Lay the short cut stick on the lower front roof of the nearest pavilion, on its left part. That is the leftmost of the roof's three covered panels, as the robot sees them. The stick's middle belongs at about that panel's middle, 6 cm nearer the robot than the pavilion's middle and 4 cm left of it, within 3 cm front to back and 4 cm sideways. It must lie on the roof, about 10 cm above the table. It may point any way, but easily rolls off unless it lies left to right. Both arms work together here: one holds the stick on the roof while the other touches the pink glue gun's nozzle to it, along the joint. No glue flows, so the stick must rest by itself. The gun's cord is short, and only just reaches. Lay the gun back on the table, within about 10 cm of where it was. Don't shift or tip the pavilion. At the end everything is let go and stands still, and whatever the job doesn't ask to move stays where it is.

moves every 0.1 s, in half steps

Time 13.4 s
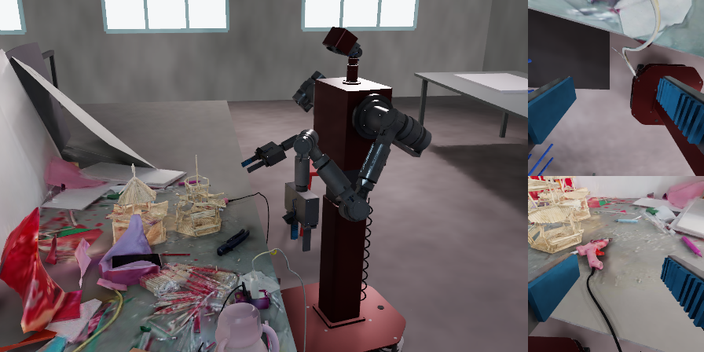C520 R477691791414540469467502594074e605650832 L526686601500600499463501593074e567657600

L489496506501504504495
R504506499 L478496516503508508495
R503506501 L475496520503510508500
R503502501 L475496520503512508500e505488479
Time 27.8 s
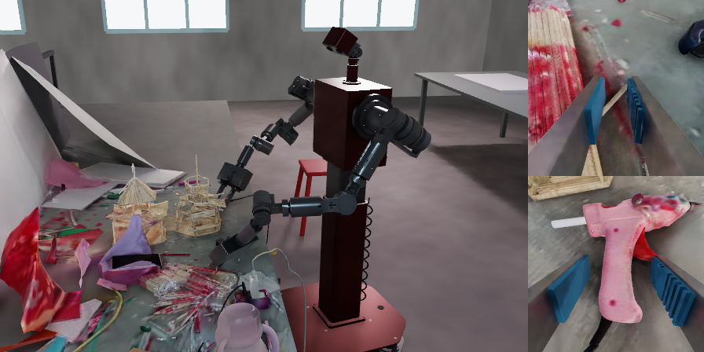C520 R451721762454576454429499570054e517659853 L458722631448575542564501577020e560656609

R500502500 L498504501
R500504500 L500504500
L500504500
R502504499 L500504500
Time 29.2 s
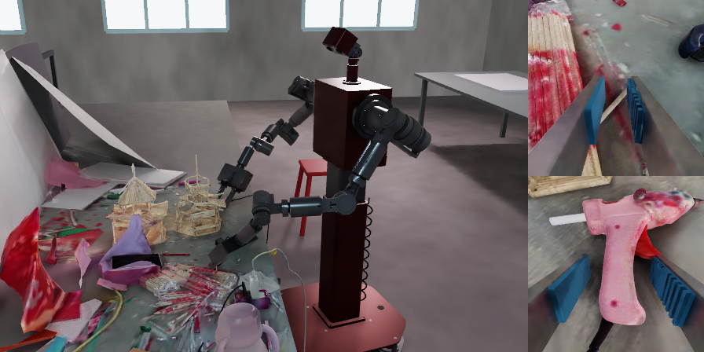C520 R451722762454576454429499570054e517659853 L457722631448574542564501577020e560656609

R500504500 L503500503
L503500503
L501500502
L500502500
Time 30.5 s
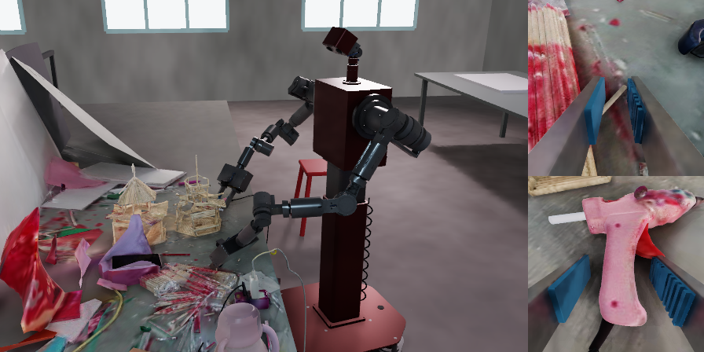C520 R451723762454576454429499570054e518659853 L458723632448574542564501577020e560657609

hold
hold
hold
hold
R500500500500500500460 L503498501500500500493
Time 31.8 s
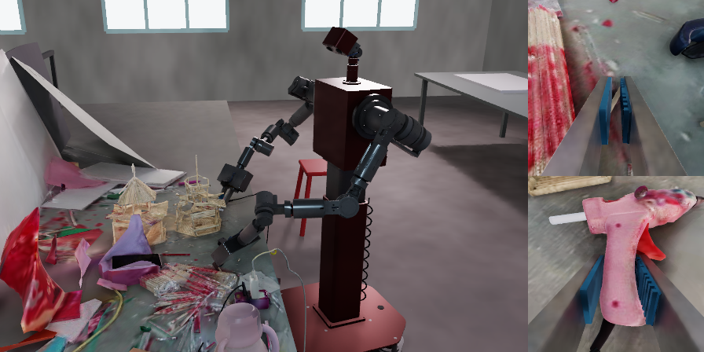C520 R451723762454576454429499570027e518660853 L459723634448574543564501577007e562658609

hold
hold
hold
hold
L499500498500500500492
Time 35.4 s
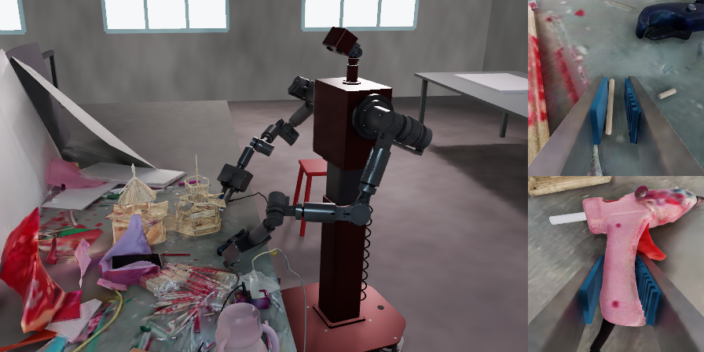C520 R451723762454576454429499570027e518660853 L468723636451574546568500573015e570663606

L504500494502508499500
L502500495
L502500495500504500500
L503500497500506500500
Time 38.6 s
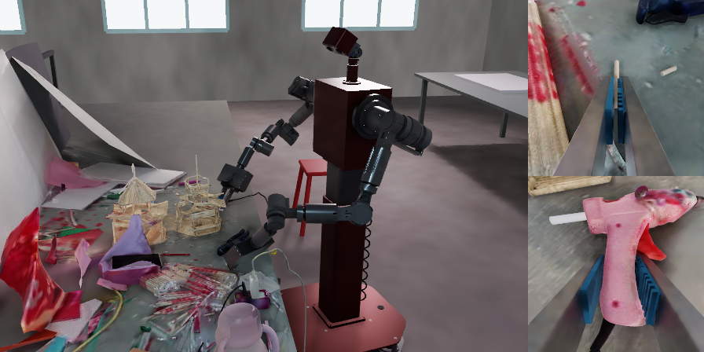C520 R451723762454576454429499570027e518660853 L471723631453574548571500570003e571661603

hold
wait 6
L498460518
L496420537501502502498
L496420565500508506498
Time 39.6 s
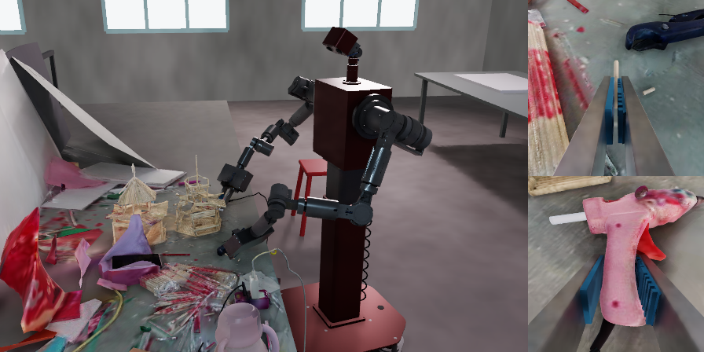C520 R451723762454576454429499570027e518660853 L471713637452573548572500570003e571661603

L494434583501512508498
L493438592503512508498
L493438594503510508498
L493438594503512509498
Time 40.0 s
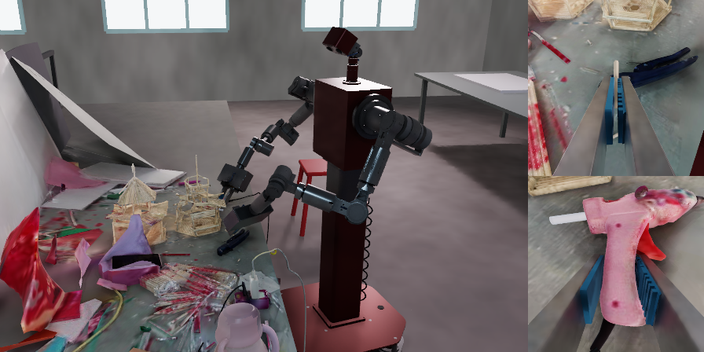C520 R451723762454576454429499570027e518660853 L470700655452570553577503564003e567662607

L492436596503512509498
L492436596503510508498
L491436594503512509498
L491436594503512509498
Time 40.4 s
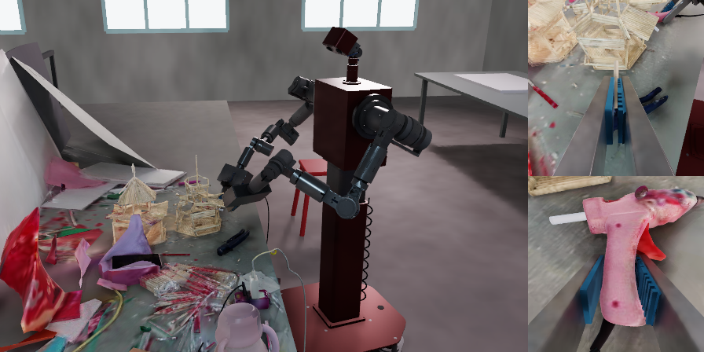C520 R451723762454576454429499570027e518660853 L468687675453566559581507558003e561661615

L493436594503510508498
L494436596503510509498
L491436594503512509498
L496464554500508506498
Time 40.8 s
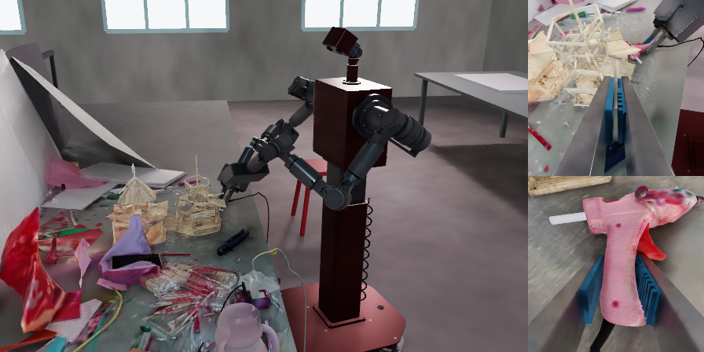C520 R451723762454576454429499570027e518660853 L466673694453561564585511551003e554657623

L499490515
hold
hold
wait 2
L494508508501500497498e497498503
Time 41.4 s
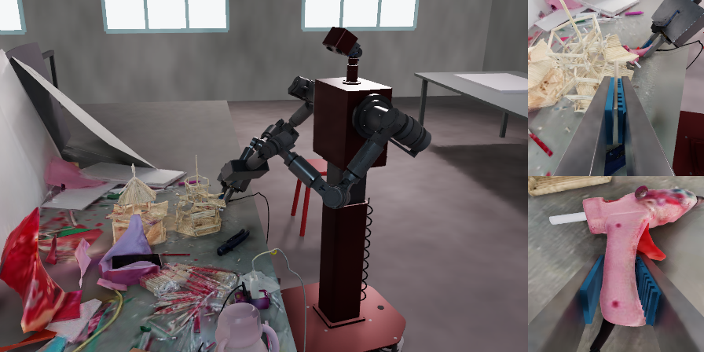C520 R451723761454576454429499570027e518660853 L466673695453561564585512551003e553657624

L482532532e491494512
L469560556504502499498e487492522
L463580562e482488528
L463584551e481486530
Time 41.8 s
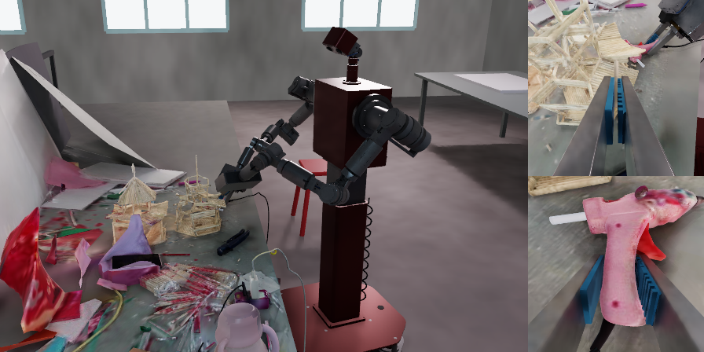C520 R451723761454576454429499570027e518660853 L460685704454561565585510551003e551655627

L469574537498498501498e484486527
L480546520e489490517
L493516509e496496508
hold
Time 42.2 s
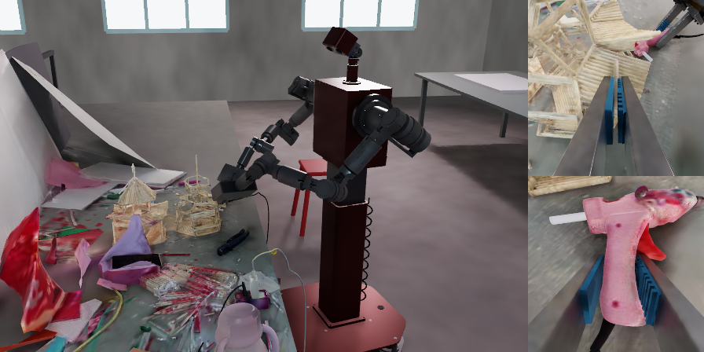C520 R451723761454576454429499570027e518660853 L456697709454562564585510552003e549653631

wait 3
L501500502
L499500504
L499500504
hold
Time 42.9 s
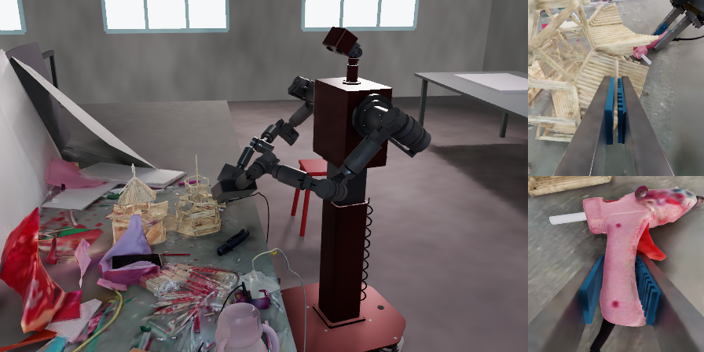C520 R451723761454576454429499570027e518660853 L456696710454561564585510551003e548653632

L499500503
L499502503
L500502500
L500504500
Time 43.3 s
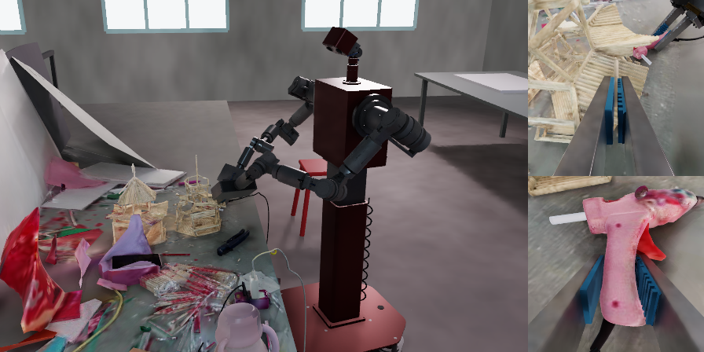C520 R451723761454576454429499570027e518660853 L455696710454561564585510552003e548653632

L500504500
L500504500
L500504500
hold
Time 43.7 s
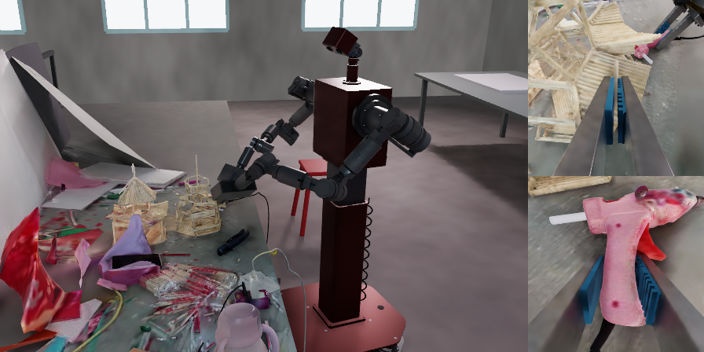C520 R451723761454576454429499570027e518660853 L455697710454561564585511552003e548653632

L500502500
L500504500
L500504500
hold
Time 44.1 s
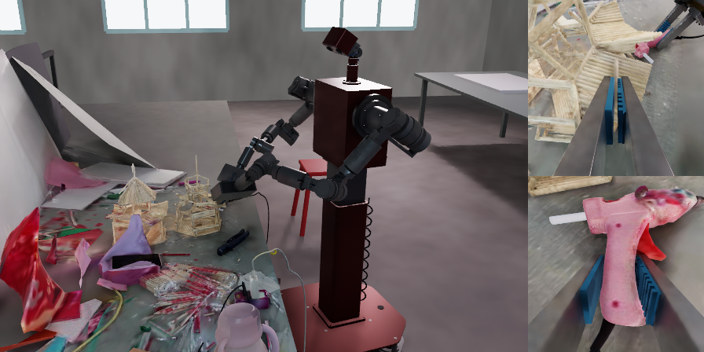C520 R451723761454576454429499570027e518659853 L455697710453561564585511552003e548653632

hold
hold
hold
R509470501
R520438503499498503490
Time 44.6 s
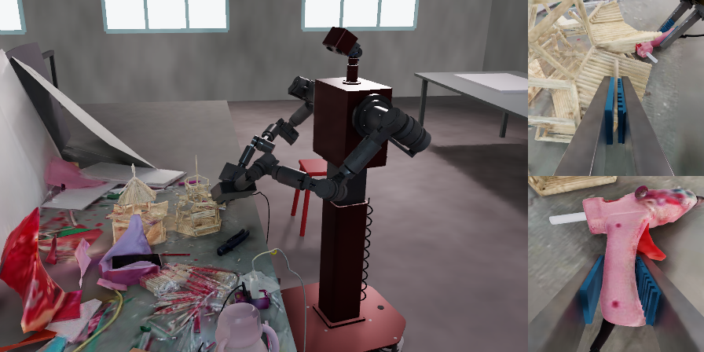C520 R454719761455577454428500570027e519659854 L455697710453561564585511552003e548653632

R533438497491492512490
R541448490483486519490
R547458489482484521490
R545460488484484521490
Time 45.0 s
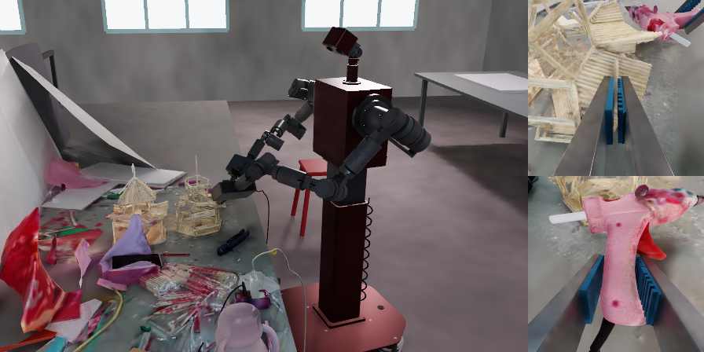C520 R462708759451564441422497562027e528656862 L455697710453561564585511552003e548653632

R548462487484484521490
R548462487484484521490
R548464487484484521490
R546462486482484521490
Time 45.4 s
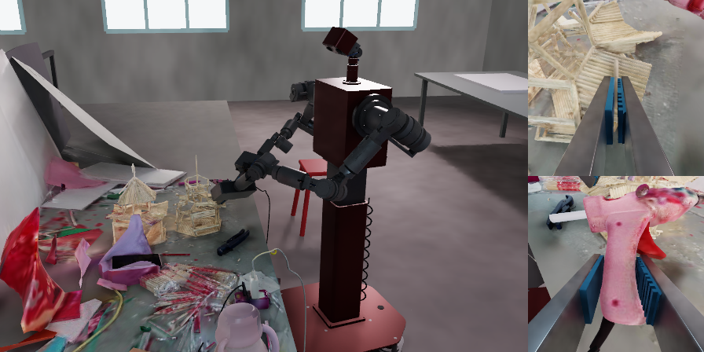C520 R471699756449548428416491554027e541654866 L455697710453561564585511552003e548653632

R529480492490490512490
R508496499
hold
hold
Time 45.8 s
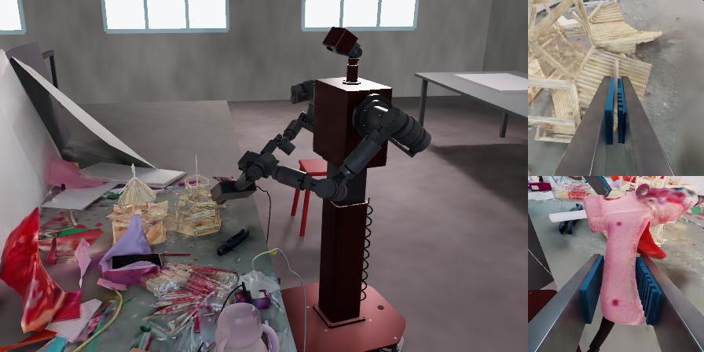C520 R474698756450544426415490552027e546654867 L455697710453561564585511552003e548653632

hold
R498498494497500499490e496502499
R496494482493498498490e488506496
R492490467485494499490e480512490
R490486455478488499490e471516485
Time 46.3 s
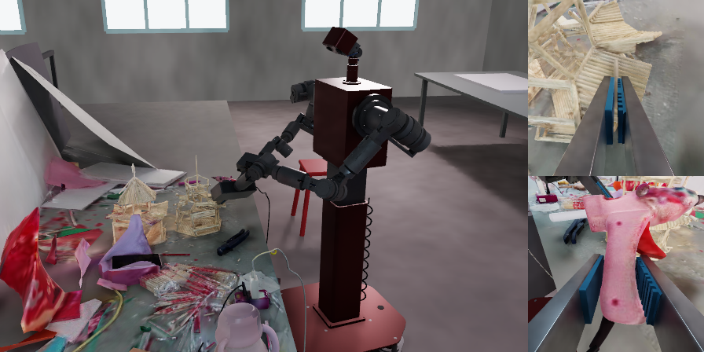C520 R473697752452540422414494550027e544655866 L455697710453561564585511552003e548653632

R493484445478484497490e463518479
R499486439476480492490e455520476
R506488439475474490490e449518471
R514492444479472488490e447516470
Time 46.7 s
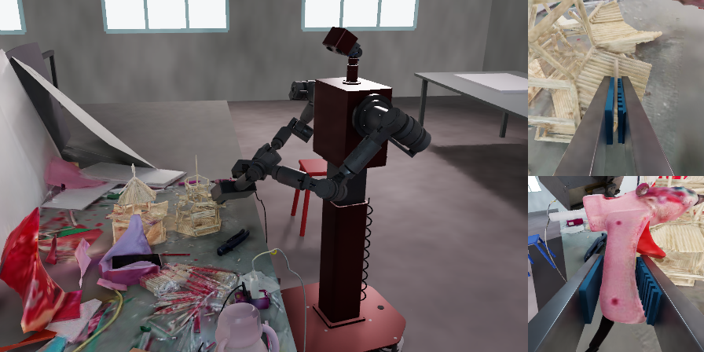C520 R473695739469527409407509534028e534659860 L455697710453561564585511552003e548653632

R519498453484470485490e447512470
R523502462489468483490e447508470
R522508473496470482490e448504472
R521508482498472482490e453500474
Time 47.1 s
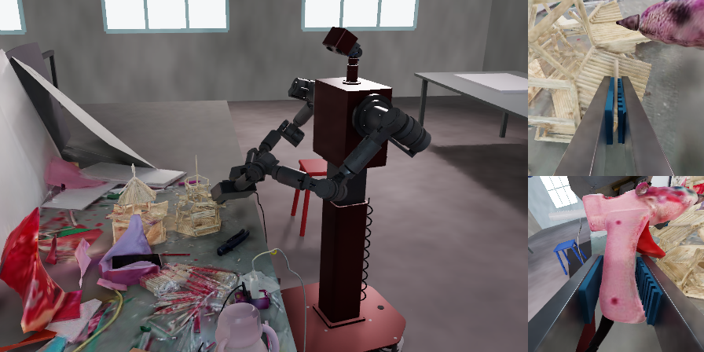C520 R478696732491523403404523515028e524661855 L455697710453561564585511552003e548653632

R518510491500476483490e460500478
R512508498502484489490e473498484
R508504497502490493490e484498491
Re492500496
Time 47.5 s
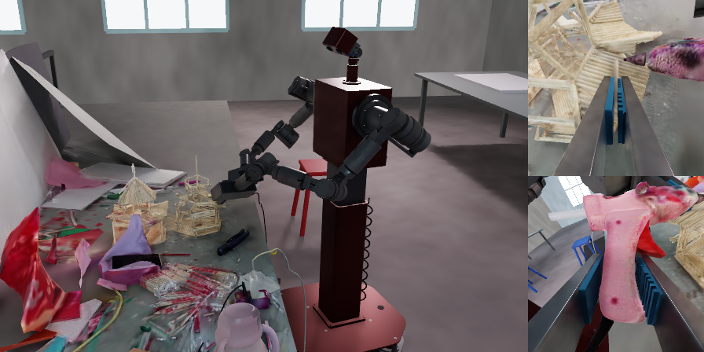C520 R481698731506524403405532503028e518661851 L455697710453561564585511552003e548653632

hold
hold
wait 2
R497500499
R498502494
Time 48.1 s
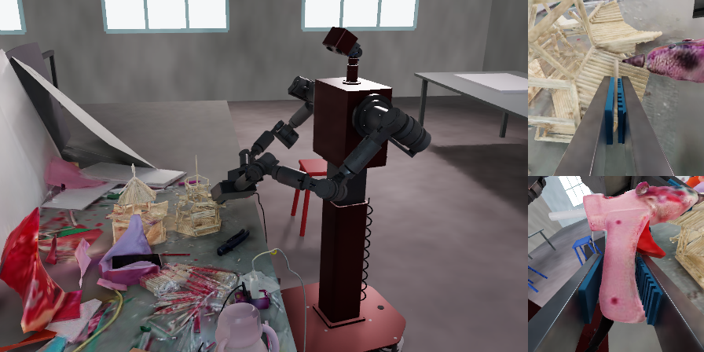C520 R481698731506524403405532502028e517661851 L455697710453561564585511552003e548653632

R498502494
R498502494
R495504493
R496504495
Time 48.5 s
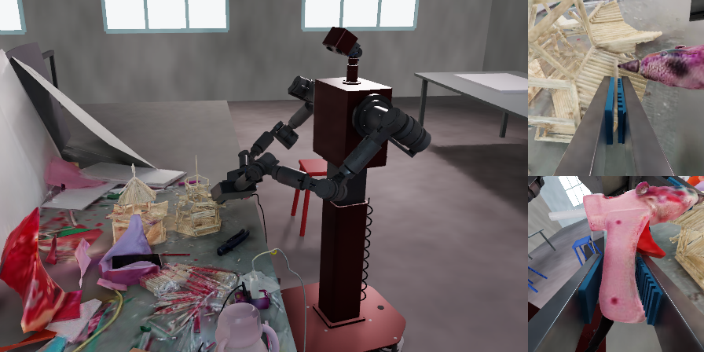C520 R480699729506524403405532502028e517661849 L455697710453561564585511552003e548653632

R498502494
R498504494
R497504497
R496506501
